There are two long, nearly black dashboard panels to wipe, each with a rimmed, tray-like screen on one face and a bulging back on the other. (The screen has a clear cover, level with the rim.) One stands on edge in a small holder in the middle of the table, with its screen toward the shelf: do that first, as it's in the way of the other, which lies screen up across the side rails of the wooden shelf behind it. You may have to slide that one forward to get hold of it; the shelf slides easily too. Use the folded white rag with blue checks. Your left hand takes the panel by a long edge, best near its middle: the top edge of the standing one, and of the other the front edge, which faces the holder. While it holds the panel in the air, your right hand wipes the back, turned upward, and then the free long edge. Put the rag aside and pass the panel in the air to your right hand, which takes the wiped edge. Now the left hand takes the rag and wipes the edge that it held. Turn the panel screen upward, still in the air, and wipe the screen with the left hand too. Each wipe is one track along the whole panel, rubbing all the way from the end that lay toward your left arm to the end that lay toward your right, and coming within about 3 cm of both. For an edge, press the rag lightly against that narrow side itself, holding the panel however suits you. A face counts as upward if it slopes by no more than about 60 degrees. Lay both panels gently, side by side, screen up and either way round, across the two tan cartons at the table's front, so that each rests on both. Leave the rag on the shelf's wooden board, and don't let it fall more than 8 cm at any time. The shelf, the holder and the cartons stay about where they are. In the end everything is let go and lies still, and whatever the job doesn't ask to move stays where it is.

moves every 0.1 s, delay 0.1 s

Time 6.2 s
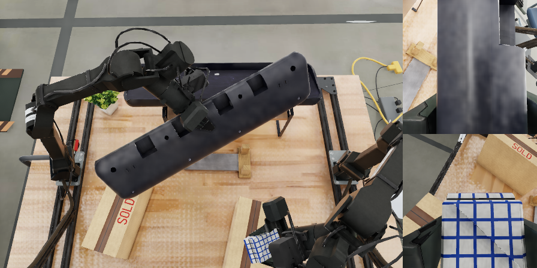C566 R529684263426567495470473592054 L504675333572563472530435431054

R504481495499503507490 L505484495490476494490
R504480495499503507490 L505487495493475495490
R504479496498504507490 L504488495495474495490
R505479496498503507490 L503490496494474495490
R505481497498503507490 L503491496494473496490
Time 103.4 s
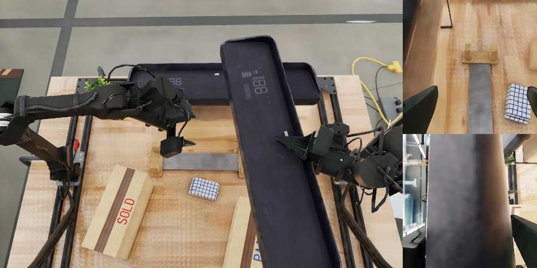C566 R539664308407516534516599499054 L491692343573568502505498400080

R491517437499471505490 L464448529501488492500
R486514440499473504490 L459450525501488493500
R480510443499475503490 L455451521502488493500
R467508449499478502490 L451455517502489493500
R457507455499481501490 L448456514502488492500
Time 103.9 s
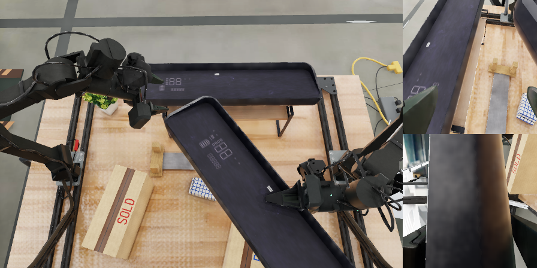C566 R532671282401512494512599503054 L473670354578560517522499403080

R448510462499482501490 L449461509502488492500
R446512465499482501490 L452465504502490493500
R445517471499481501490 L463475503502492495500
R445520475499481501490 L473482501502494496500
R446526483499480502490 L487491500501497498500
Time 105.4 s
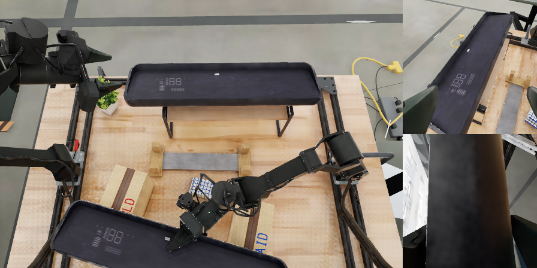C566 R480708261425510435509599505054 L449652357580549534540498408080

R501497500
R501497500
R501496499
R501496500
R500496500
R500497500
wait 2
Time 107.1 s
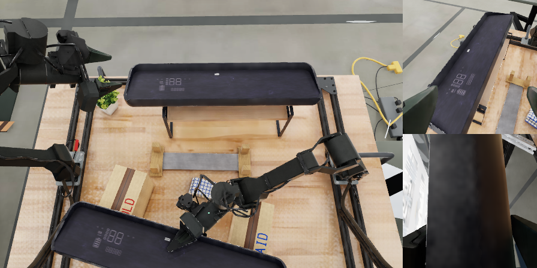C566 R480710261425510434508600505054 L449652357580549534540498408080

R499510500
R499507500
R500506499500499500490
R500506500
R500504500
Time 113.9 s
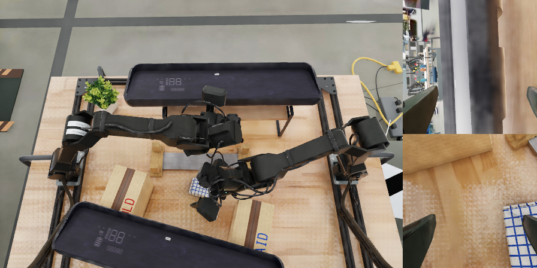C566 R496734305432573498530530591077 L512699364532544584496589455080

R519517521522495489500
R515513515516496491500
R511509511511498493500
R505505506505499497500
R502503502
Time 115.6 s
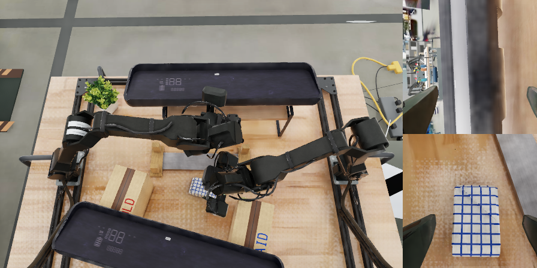C566 R504739313443580517525498597077 L512700364532543584497589455080

R493513502499500497500 L504505514
R490518503498501496500 L505508519
R488522502498501495500 L505509523
R487524503499501494500 L504508522
R488520503499501495500 L502505520
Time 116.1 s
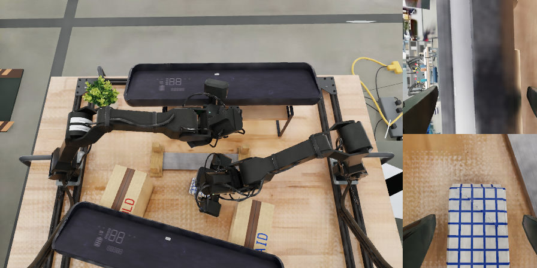C566 R499749314450585516525497597077 L514703374532543584497589455080

R490515503499501497500 L501504517
R494509502 L501503514
R497505500499500499500 L501502511
R498501499499500500463 L500502507
R498499500500500500463 L500500504
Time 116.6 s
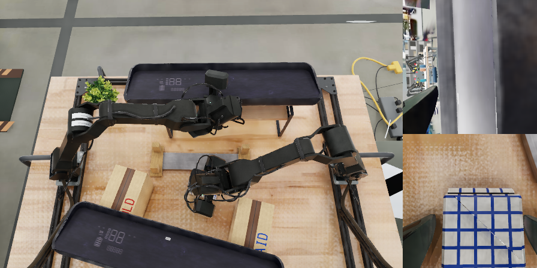C566 R497754314453587515526497597070 L514704381532543584497589455080

R499500501500500500476 L501499502499501501460
R499500500500500500486 L501496502499500500460
R500500501500500500486 L501492502500500500472
R499498501500500501486 L500489503500500500476
L500488504500500499478
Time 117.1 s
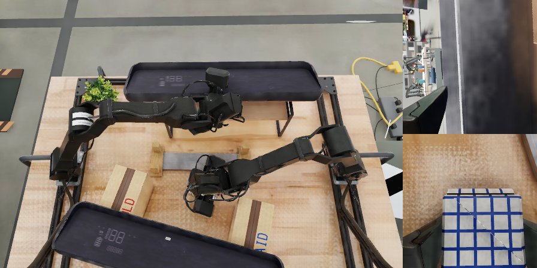C566 R497754314454587515526498597054 L514703381532545584495589454061

L500487504500500499481
L500490502501500499483
L500490502501500499484
L501493500500500499485
L500493500500500499486
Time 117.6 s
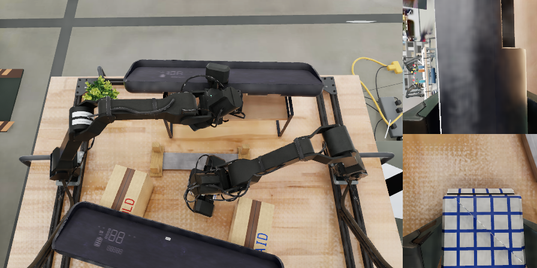C566 R497754314453587515526498597054 L514700383532545583495589454055

L500495500
L500496501
L501495500
L500496500
L500495500
L500495500
L500495500
L500495500
R503492498 L500492499501500499490
R505484498 L499489497502501499490
R507466498 L499482495503503499490
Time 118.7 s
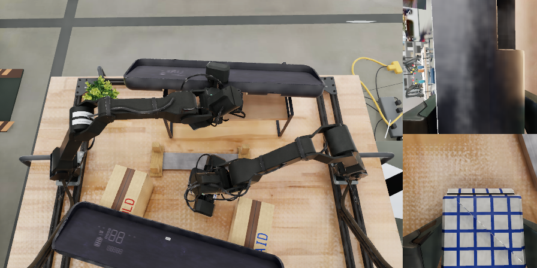C566 R497752314453587515526498597054 L514700383532546583494588454054

R507453498 L498476493504504499490
R504440499 L498468492504505497490
R502434499 L499464491503505494490
R505436494501499500490 L503455489499506488490
R509441489502499500490 L507448488496506483490
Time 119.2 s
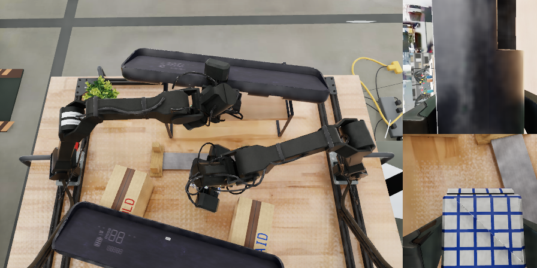C566 R499726313453587515526497597054 L515689379540541582493590458054

R518455475505497502490 L508439486491507476490
R527466466507495504490 L508433485487507472490
R537476457509493505490 L504435482485507471490
R544480455509492506490 L499439481484506471490
R549481458509491509490 L494447479482505472490
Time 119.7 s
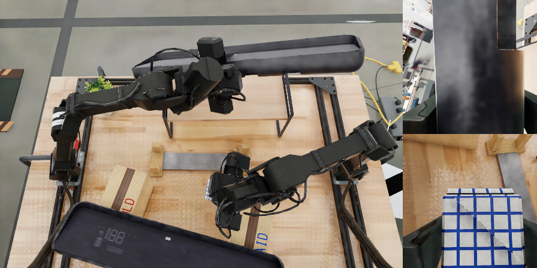C566 R511706298446582520518488598054 L519662371563536569522577440054

R552482461509491510490 L491449478481505473490
R555481467508490512490 L487453477480505474490
R557480471507489514490 L485456478479505475490
R560480477506488516490 L484467480477503477490
R561479481504487518490 L484477482475501480490
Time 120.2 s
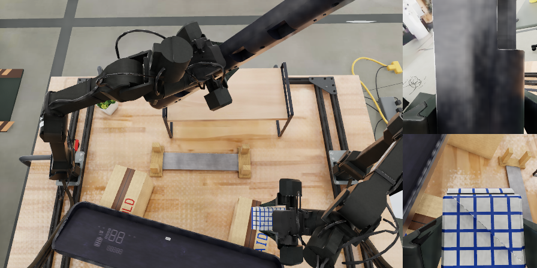C566 R539695280427566518503476597054 L516642360580527553542537417054

R552479486502488517490 L484489483472498483490
R543479488501489516490 L484496484471497485490
R521478488500493511490 L482501485470496486490
R504479486500495506490 L481502486470495487490
R488478486 L485506484470494488490
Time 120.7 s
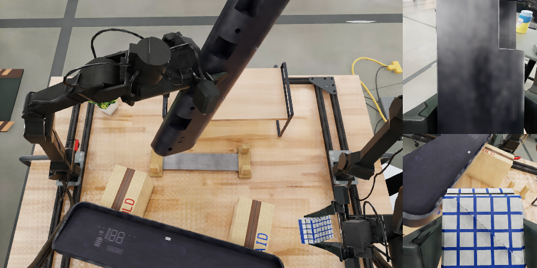C566 R559684273410544504492474596054 L508641352583531545552484416053

R481479484500499500490 L488509483470493488490
R476479485 L497516480470493489490
R475479485 L502520479470493490490
R475480486 L506523477470492490490
R474481487 L508525475470491490490
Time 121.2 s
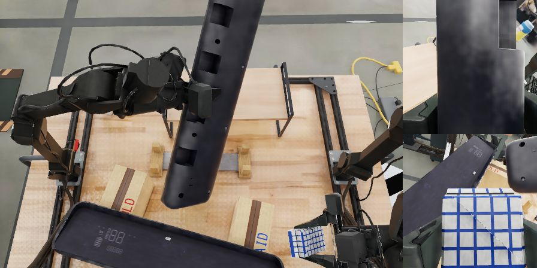C566 R548674265410544503491474596054 L506651342582541540557438445053

R473482489 L507526474470490491490
R472482490 L506526474471490492490
R472485493500500501490 L504521478476491493490
R472488495 L502516482480492493490
R472494497 L501508489488495495490
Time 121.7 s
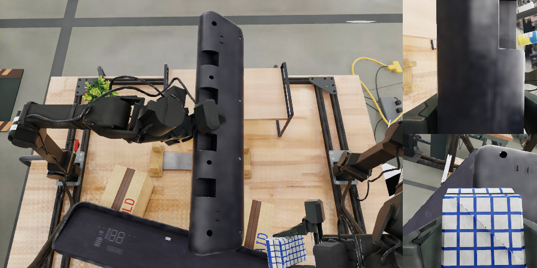C566 R535665260410544503491474596054 L509666329580549534555417490053

R472498498 L500501495494497497490
R475500498 L500494499498499497490
R477502499 L500493500
R483501499 L499493500
R489501499 L499493500
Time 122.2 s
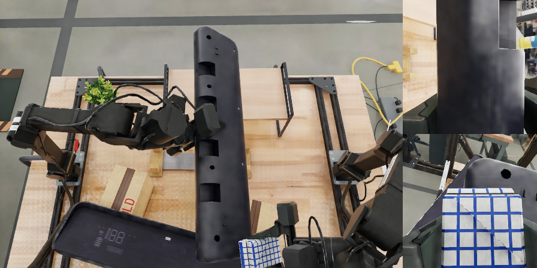C566 R522665260410544504491474596054 L509669327580550533554416499053

R495500500 L500494500
L500493500
L499492500
L499493501
L500494500
L500493501
L499493500
L500494500
L500494501
L499493500
R500504502501498496490 L499493501
R500507504501497491490 L500494500
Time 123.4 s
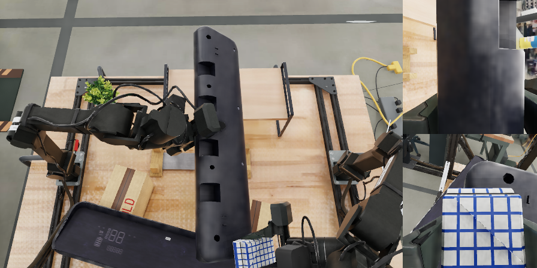C566 R520665260410544503491474596054 L509669327580550533553415499053

R498507504501498493490 L500494501
R497507501 L499492500
R497504500 L499493500
R499502500 L500493500
L499493500
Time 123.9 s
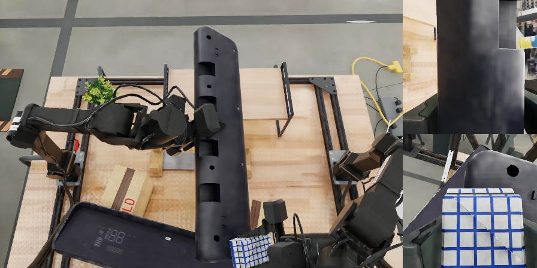C566 R519668260414551502486474596054 L509669327580550533554416499053

L499492501
L500493501
L500493500
L499492500
L499492500
R500501503 L499492500
R500502506499501501490 L500493500
R500500513 L500493500
R501499518499501500490 L500494500
R501499523499502499490 L499495500
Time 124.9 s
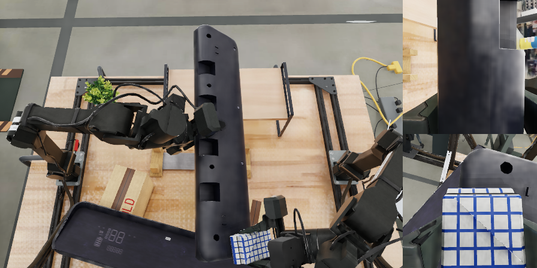C566 R519668264414550502487475596054 L509669328580550534554416498053

R502499525 L499495500
R502501526499502499490 L500495500
R501502527499502499490 L500495500
R500502526499502500490 L500495500
R500502526499502500490 L500495500
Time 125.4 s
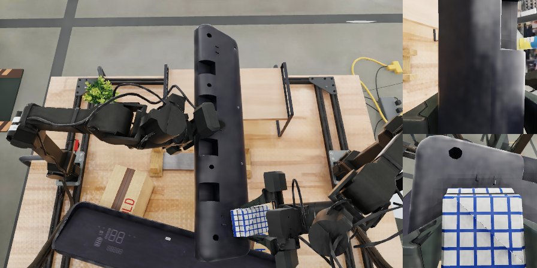C566 R520668276414551503490477597054 L509668328580550534553415498054

R500502527499502499490 L500495500
R500502527499502499490 L500495500
R500502526 L500495500
R500501526499502499490 L500495500
R500501527499503499490 L500496499
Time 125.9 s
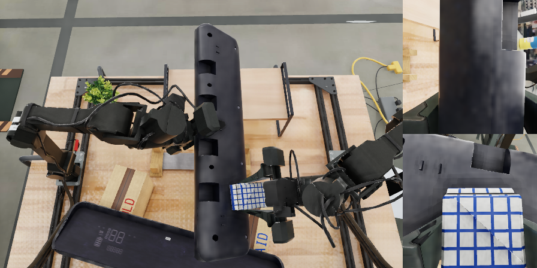C566 R520668289415552505493479598054 L509668328580550534553415498054

R500502527 L500497499
R500502527499502500490 L500497500
R501502526 L500497499
R500502527499502500490 L500497499
R500503527499503499490 L499497500
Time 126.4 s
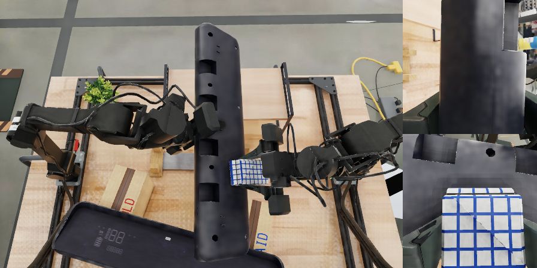C566 R520668302415552506496482598054 L509668328580550534553415499054

R500502527 L500498500
R500502526499502499490
R500501526 L500498500
R499502527499502500490
R500502525499503500490 L500497499
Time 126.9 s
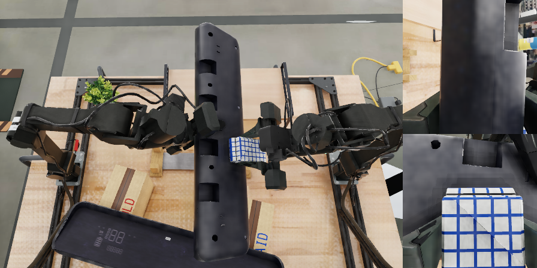C566 R520668315415552508499484599054 L509668328580550534553415499054

R500503523 L500497499
R500502519 L500497500
R500502516499501499490 L500498499
R499503511 L500497499
R499502508 L500497499
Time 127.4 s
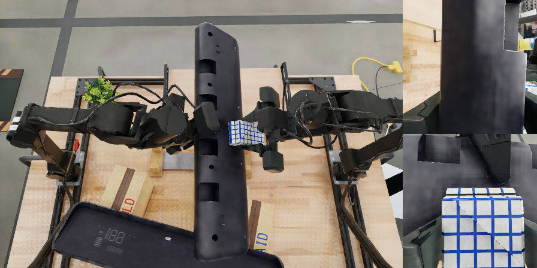C566 R520667325415552508501486599054 L509668328580550534553415499054

R499503504 L500497499
R500503502 L500497499
R500503501 L500498499
R500502501 L500497499
R500502501 L500498499
R500502502 L500497499
R500502502 L500498499
L500496499
R500502501 L500497499
R500502501 L500497499
R499500502502502499490 L500497499
R498498504504504499490 L500497499
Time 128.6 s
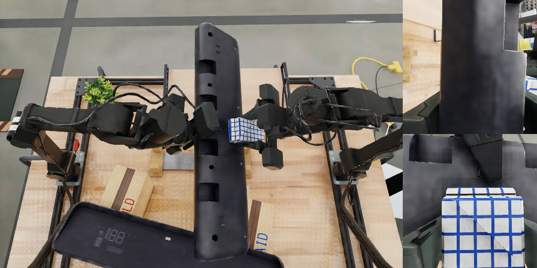C566 R520667326415553509502486599054 L509668328580550534553415499054

R498499506503503499490 L500497499
R499500507 L500497499
R499501510 L500497499
R500501512 L500498499
R500500515500502500490 L500497499
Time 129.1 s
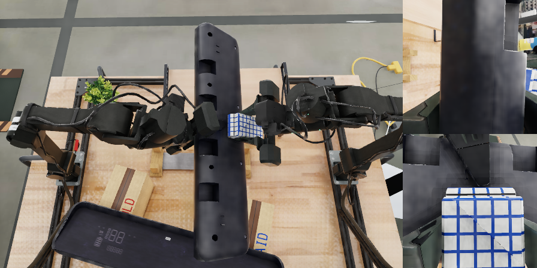C566 R520666329416553513504483598054 L509668328580550534553415499054

R499501517 L500497499
R499502519499502499490 L500497499
R500501521 L500497499
R499500523499502500490 L500497499
R499501525 L500497499
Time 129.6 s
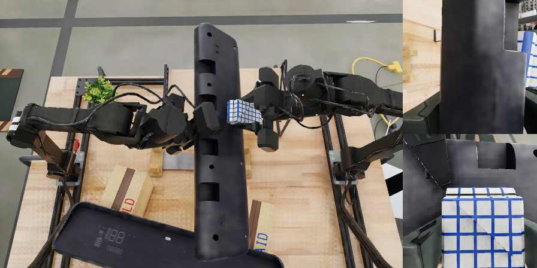C566 R519666338416553514507484598054 L509668328580550534553415499054

R498502526499502499490 L500497499
R500500500500500500490
R500500500
R500498490 L498488500500500496490
R500495494 L495478502500499494490
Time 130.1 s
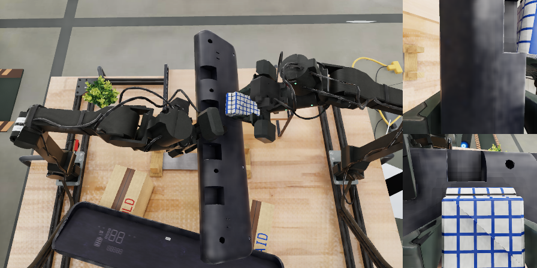C566 R519667343418555515507484598054 L510672327578553532556417499054

R501498497 L497487503500499497490
L500499502
R500503500 L500501502
R503505499499499501490 L500500502
R507505498497497503490 L500500502
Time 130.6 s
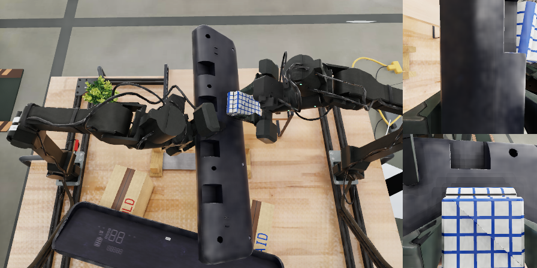C566 R520665342416553516509484598054 L509668326580550532553415499054

R505504501498498502490 L500500502
R501503505 L499499503
R500500508 L499500502
R500500512499501500490
R499500514
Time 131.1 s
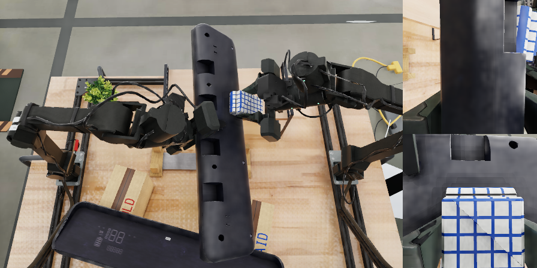C566 R521666344415551513507487599054 L509667327580550533553415499054

R499501516
R498500519499501500490
R498500522498502500490
R497500524
R497500524499502500490
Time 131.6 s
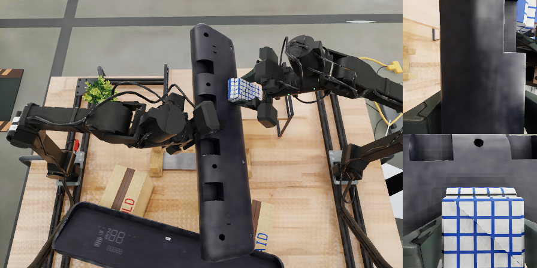C566 R520666353415551513509489599054 L509667328580550533553415500054

R497499525
R498501525499502499490
R497501525499501499490
R497501525498502500490
R497501525
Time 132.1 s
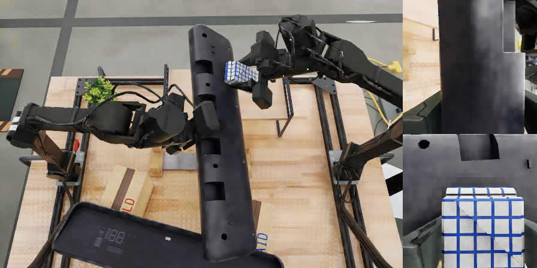C566 R519666366416552515512491599054 L509667328580550533553415500055

R497500525499502500490
R496500525
R496500524499502500490
R497500525
R496500525498502500490
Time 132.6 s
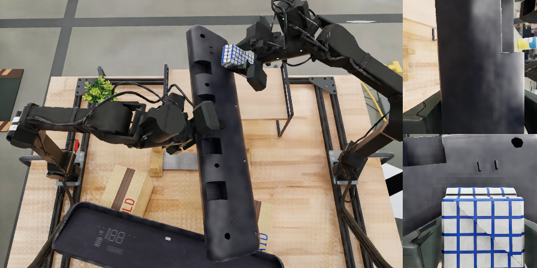C566 R517666379416552517515493599054 L509667327580549533553415500055

R496500525
R496499525499502500490
R496500525
R496499524499501500490
R495501525498502500490
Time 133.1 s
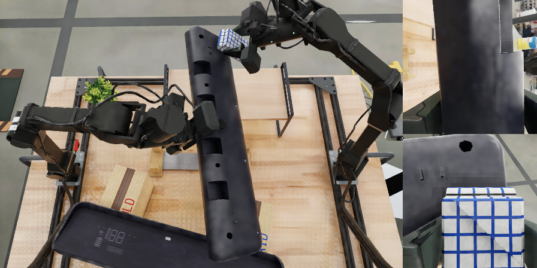C566 R515666391417553518518495598054 L509667327580549533552415500056

R494501525
R493503522
R494504519499501500490
R495504513
R497504509
